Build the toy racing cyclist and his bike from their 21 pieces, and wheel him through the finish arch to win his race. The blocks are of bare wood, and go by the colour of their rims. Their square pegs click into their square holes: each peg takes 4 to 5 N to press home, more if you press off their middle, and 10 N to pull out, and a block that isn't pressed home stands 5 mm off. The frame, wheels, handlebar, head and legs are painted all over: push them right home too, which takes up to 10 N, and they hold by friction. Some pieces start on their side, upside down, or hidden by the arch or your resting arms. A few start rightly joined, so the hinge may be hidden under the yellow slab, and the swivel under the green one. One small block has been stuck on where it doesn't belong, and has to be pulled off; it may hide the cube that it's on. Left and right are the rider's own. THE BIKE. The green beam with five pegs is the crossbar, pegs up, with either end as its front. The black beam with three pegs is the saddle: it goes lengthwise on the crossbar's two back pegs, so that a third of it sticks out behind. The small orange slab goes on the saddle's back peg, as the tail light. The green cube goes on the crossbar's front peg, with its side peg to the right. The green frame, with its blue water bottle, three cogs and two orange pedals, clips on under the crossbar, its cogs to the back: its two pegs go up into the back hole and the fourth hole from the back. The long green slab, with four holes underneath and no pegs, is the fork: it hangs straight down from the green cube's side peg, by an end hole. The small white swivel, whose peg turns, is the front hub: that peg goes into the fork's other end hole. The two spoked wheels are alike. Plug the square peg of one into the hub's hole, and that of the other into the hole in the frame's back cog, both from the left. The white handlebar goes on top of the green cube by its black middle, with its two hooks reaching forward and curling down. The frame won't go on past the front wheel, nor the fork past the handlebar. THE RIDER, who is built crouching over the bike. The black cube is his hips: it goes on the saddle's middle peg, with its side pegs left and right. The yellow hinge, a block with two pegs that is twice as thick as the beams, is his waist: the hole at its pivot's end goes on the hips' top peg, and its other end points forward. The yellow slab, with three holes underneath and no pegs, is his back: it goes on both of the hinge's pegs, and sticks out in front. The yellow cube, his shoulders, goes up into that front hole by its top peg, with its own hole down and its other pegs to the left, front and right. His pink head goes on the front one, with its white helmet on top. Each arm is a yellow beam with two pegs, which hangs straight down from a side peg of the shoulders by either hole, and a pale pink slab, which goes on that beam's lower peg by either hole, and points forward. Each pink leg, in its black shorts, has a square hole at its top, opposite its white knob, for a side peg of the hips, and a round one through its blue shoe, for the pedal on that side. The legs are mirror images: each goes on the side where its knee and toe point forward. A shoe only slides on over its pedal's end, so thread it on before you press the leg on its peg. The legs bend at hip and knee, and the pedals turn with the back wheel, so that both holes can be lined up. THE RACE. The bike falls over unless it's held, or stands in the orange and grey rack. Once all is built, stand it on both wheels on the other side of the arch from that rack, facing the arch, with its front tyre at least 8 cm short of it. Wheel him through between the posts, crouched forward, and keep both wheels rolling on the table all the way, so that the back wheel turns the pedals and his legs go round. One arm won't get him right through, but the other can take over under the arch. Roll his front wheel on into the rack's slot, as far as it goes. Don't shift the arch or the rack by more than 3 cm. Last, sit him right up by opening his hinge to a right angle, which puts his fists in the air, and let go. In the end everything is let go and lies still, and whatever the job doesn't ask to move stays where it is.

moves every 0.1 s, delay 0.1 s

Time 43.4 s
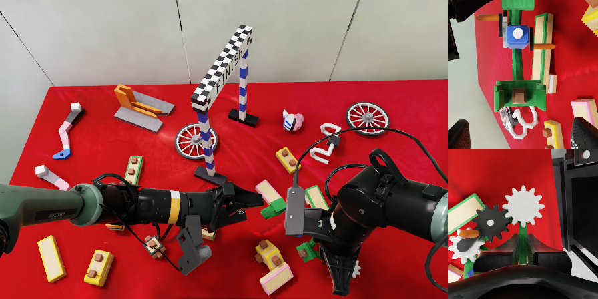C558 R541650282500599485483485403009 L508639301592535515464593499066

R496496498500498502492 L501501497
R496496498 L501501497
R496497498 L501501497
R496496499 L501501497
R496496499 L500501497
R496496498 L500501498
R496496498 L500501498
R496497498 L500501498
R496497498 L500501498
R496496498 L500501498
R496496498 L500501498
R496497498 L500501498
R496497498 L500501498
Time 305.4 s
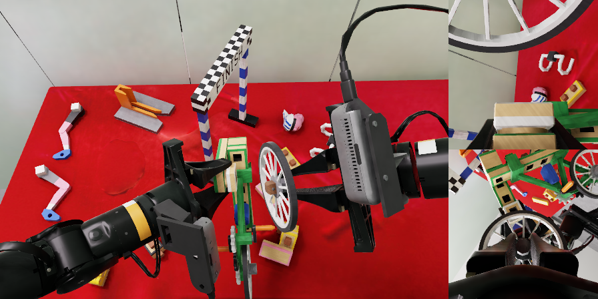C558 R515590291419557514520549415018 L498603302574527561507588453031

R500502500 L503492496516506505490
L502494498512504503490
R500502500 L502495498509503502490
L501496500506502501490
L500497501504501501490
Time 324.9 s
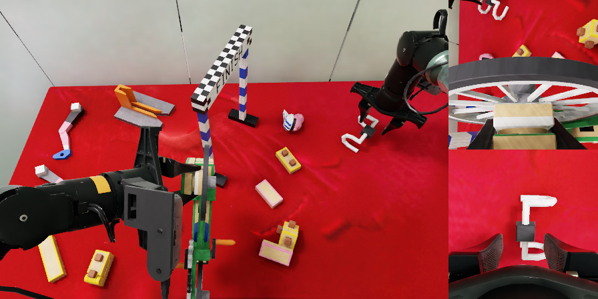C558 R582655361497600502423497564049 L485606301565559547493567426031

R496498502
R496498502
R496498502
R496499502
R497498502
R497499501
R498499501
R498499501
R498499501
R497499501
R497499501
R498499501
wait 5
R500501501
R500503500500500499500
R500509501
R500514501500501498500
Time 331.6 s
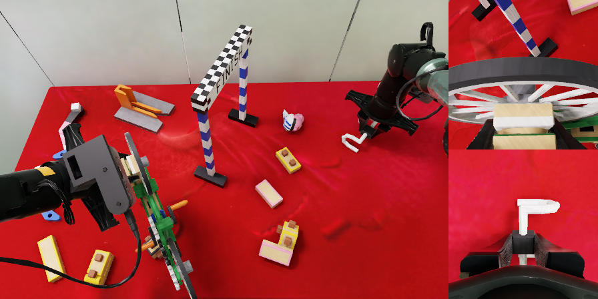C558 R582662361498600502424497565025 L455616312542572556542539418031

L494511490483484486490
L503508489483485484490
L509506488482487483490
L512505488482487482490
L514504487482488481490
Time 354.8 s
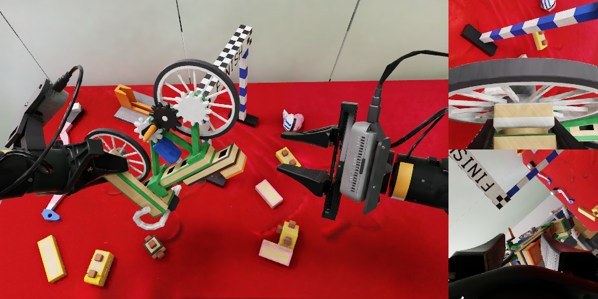C558 R517599309411526538494575434043 L453606308556574538579439501031

R502496503 L481505506511510519490
R501497502 L485507504509511519490
R501498502 L488509504508513519490
R501498502 L489510504508513519490
R501499501 L490510504507514519490
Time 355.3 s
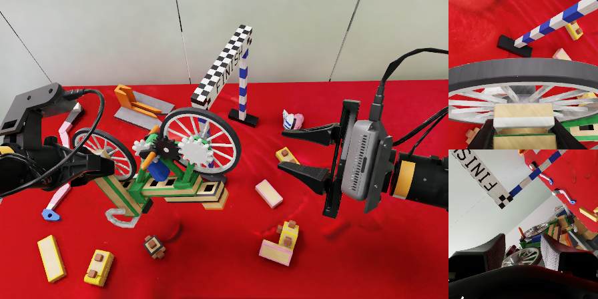C558 R517598309411526539493576435043 L447608309542582539591464477031

L490510505507514519490
L489509506508514519490
L489508506508514518490
L489507507508514518490
L489506509508514518490
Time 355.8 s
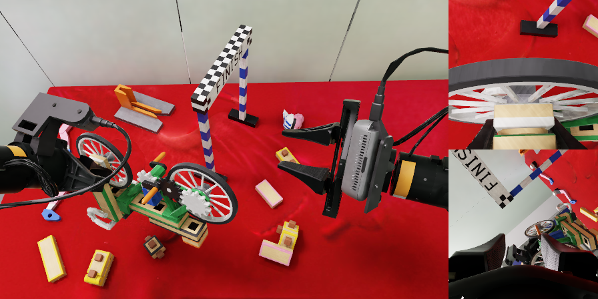C558 R517598309411525539493576435043 L445612309532588537589486456031

L492503508506509513490
L494501507504504507490
L496500506503500503490
L497500505503499502490
L497500505502499502490
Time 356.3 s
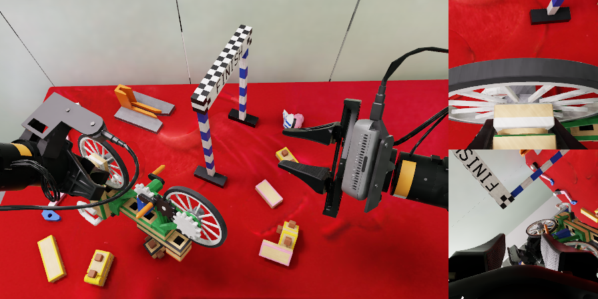C558 R518598310412525539493576435043 L443613310525590537584498446031

L497500505502499502490
L496500505502498502490
L496500505502498502490
L497501505502498501490
L497500505
L497500504
L497500505
L497500505
L497500504
L497500505
L497501505
L497501504
L497500504
L497500505
L497501505
L497501504
L497500505
L497500505
L497501504
L497500504
L495502506504504507490
L492503507506509512490
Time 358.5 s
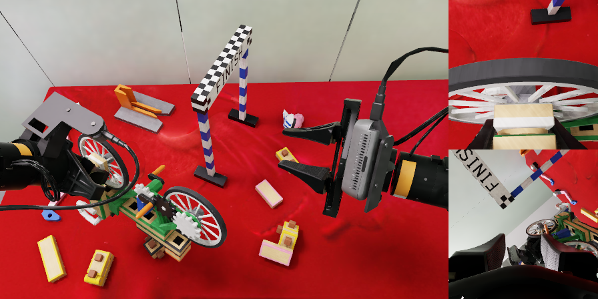C558 R518598310412525539493576435043 L443613310525590537584499445031

L490504509507513516490
L489504510508515518490
L490503511508516518490
L490502511508516518490
L490500512508516518490
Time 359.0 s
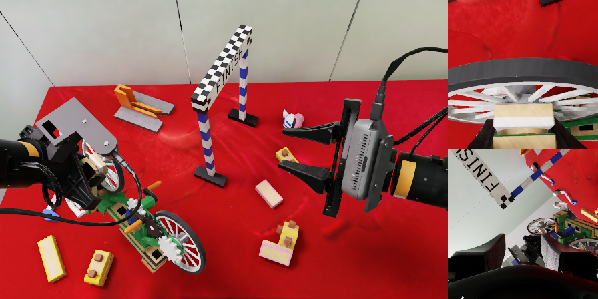C558 R518598310412525539493576435043 L441615311514592538567519428031

L491500513508516518490
L491499513508516519490
L491499513508516519490
L491498513508517519490
L491498514508517519490
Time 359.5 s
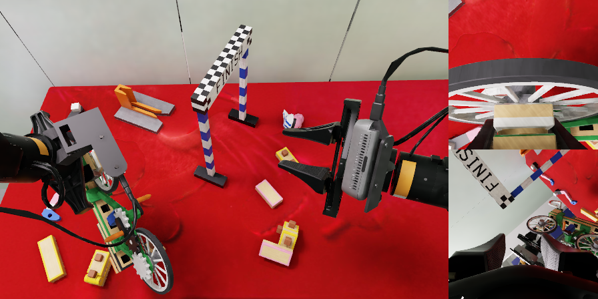C558 R518598310412525539493576435043 L439615313504591541544535417031

L491497515508517519490
L492496515508518519490
L493495516508518519490
L494494516508518519490
L495495517508518519490
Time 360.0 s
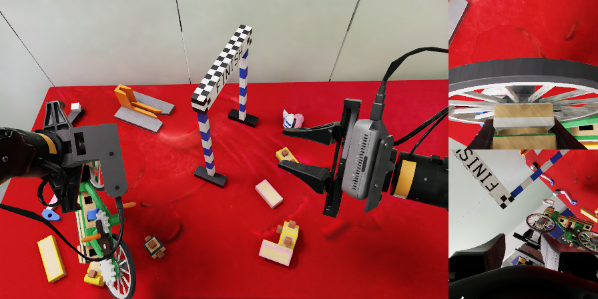C558 R518598310412525539493576435043 L437615316494589546511546412031

L497496518508518519490
L500502521508519519490
L504506523507520518490
L508512525506521518490
L510516524505521518490
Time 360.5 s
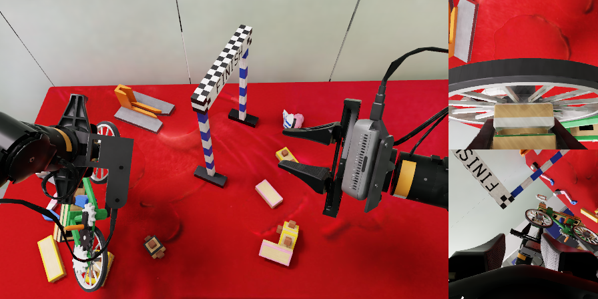C558 R518598310412525539493576435043 L438617322487585552480549415031

L512519522505522518490
L513520520504522517490
L514520518504523517490
L515520517504524517490
L517521515504524516490
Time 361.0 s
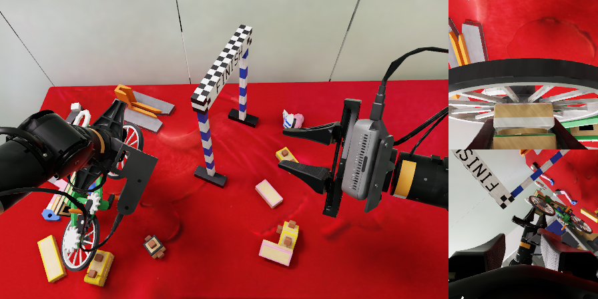C558 R518598310412525539493576435043 L443625328486582556452543424031

L518522514503525516490
L519522512503525515490
L520522510503526515490
L521523508503526515490
L521523506502526514490
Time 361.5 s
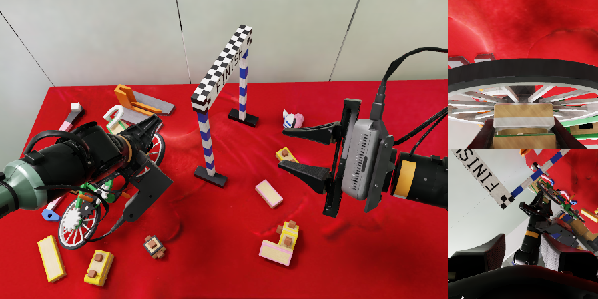C558 R518598310412525539493576435043 L450635332489580559426533442031

L520523504502525513490
L519522502502524513490
L516520501502521511490
L513519500502518509490
L508519500502514507490
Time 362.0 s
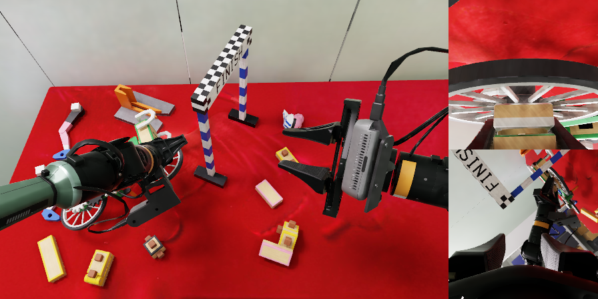C558 R518598310412525539493576435043 L457644333494580560410522463031

L505521500501510505490
L503521500501507504490
L502521499502505503490
L501516499502505502490
L501511499502505502490
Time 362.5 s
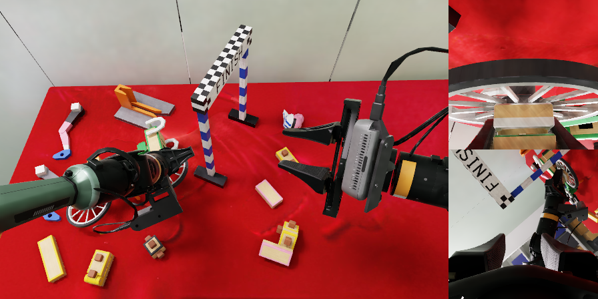C558 R518598310412525539493576435043 L458652334495580560407518469031

L502506499501505502490
L501503498501505502490
L500502498501505502490
L500502498501505502490
L500502498501505502490
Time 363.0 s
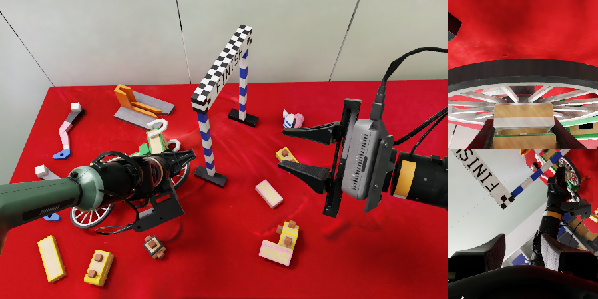C558 R518598310412525539493576435043 L459654334496579561407519470031

L500502498501504502490
L499502498501504502490
L499502498501504502490
L500502498500505502490
L500502497500505502490
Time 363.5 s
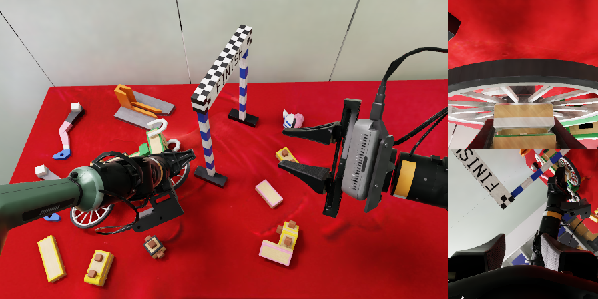C558 R518598310412525539493576435043 L459654334496579561407519470031

L499502497500504502490
L500502498501504502490
L499502498501504502490
L499502498501504502490
L499502498501504502490
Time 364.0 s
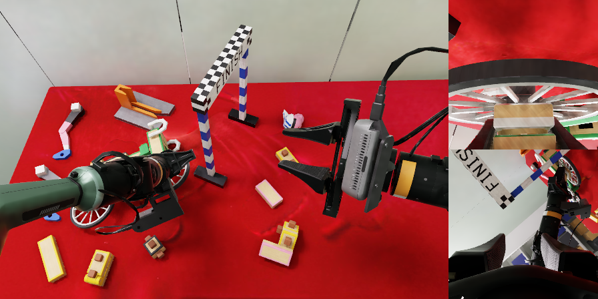C558 R518598310412525539493576435043 L459654334496579561406519470031

L500502498500504502490
L500502498500504502490
L500502498500504502490
L500501498501504502490
L500501498501504502490
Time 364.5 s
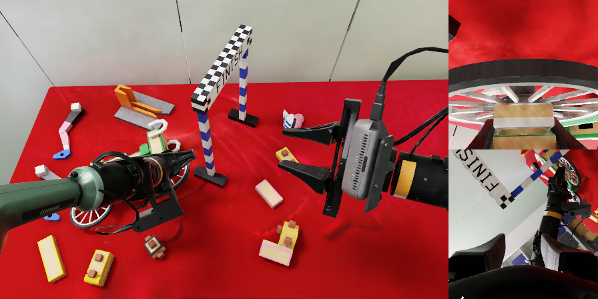C558 R518598310412525539493576435043 L459654334496579561406518470031

L500501498501504501490
L501501498501504502490
L500501498501504502490
L500501498501504502490
L501501498501504502490
R500502507497503502513 L501501499500502501519
R500504514495505504513 L501500500500500500519
R503513533488513509507 L501500500500500500515
R506523548481519512500 L500502498
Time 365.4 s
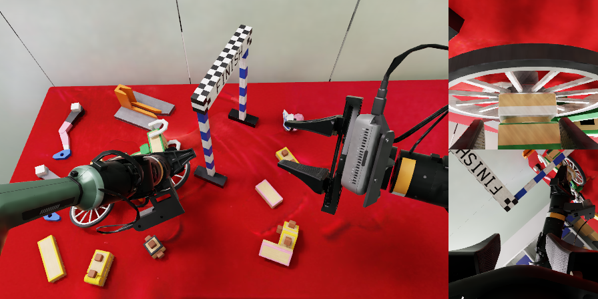C558 R518598312413524543487574433055 L459653335497579561407520469048

R511539556475525513500 L499503497
R515550558471528513500 L499504496
R519564551469530510500 L499501495
R521572544468530508500 L499498493
R523579531468529504500 L500488488
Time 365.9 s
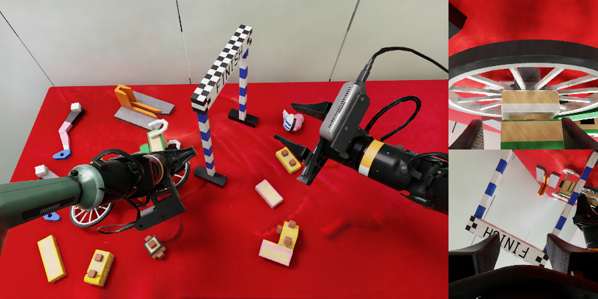C558 R524619336431533565446537424056 L459653334496579561407520468048

R524583521468527502500 L500480484
R524582508469525500500 L500476480500503501500
R523580500471523499500 L500476479
R519567493476519499500 L499483483499502502500
R515556490480515498500 L498490486499502503500
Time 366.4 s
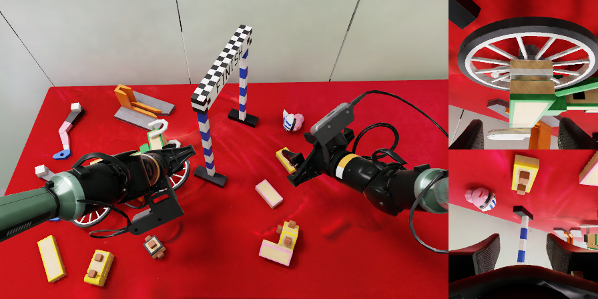C558 R533649340455560566422508439056 L460644329497579561407521469048

R509537491486509498500 L498496492500502503500
R504524493491505499500 L499499496
R500512496496501499500 L499501498
R497506498 L499501499
R497504499 L499501498
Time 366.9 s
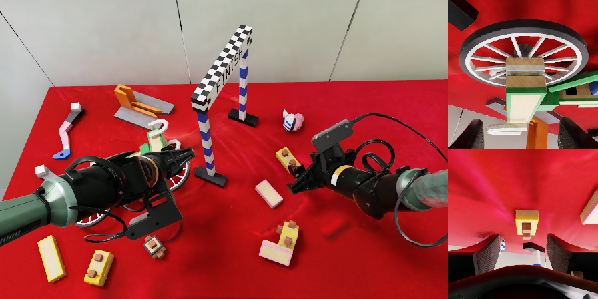C558 R538660338464571561414501449056 L460642327496580560407519469048

R497504499 L499501498
R496504499 L498501499
R496503499 L498501499
R497503499 L498501499
R497503499 L498502499
R496503499 L498502499
R497503499 L498502499
R497503499 L498502499
R496503499 L498502499
R497503499 L498502498
R496503499 L498501498
R496503499
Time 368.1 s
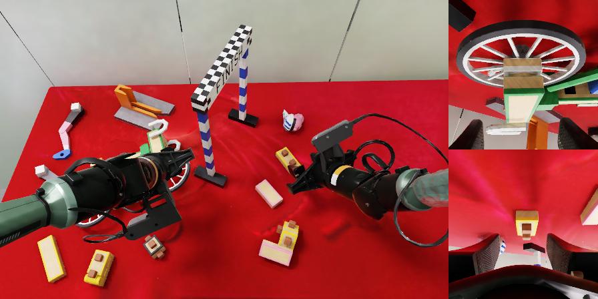C558 R538661338464571561414501449056 L460642327496579561406518470048

R496503499
R497503499
R497503499
R497502499
R497501500
R497501500
R497501500
R497501500
R497501500
R497501500
R497503501
R497505503
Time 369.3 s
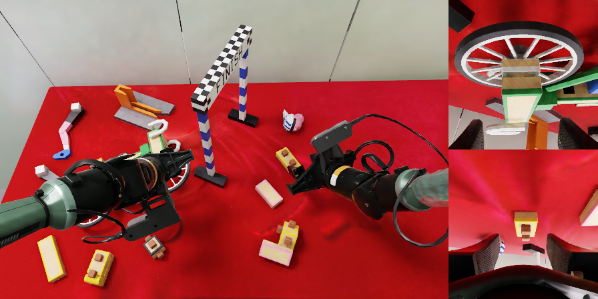C558 R538661337464571560414501449056 L460642326496579561406518470048

R495509508
R491512513
R489512517
R488512519
R491508516503499501500
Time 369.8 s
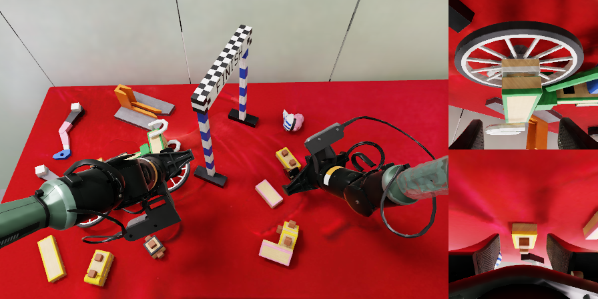C558 R535668340465573559415501448056 L460642326496579561406518470048

R493505513503499501500
R495501509
R496498507
R496497505
R497496505
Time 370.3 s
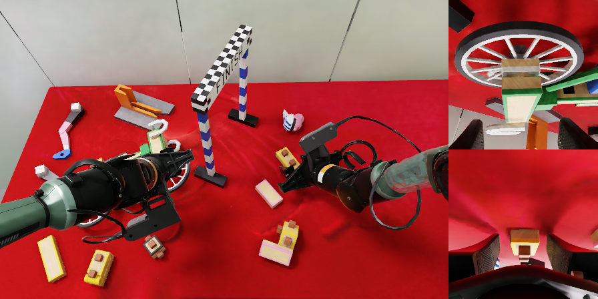C558 R534670342464573559415501447056 L460642326496579561406518470048

R497496505
R497497505
R497497505
R497496505
R497496505
R497496505
R497496505
R497496505
R497497504
R498499502
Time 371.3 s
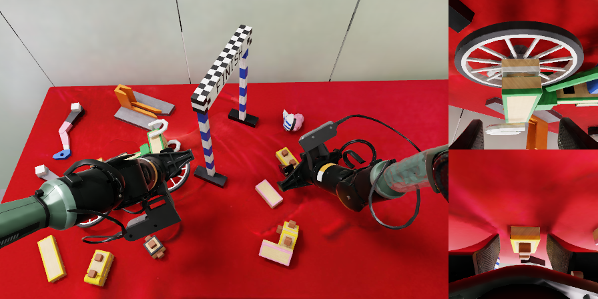C558 R534669343464572560415501447056 L460642326496579561406518470048

hold
hold
R499500500500500500460
R499500500500500500460
R500500500500500500460
